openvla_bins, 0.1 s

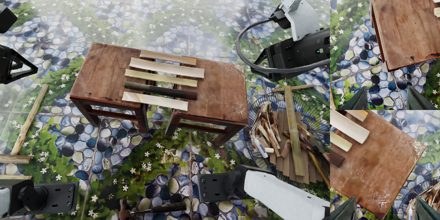R 234 -107 379, -22 -6 97, 91 -36 18, 59. L -313 -97 363, 19 -8 98, 93 34 -15, 40. Camera 714, 6 -39 -92

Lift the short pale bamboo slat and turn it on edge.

125 130 129 130 125 120 151 136 128 132 130 133 136 101
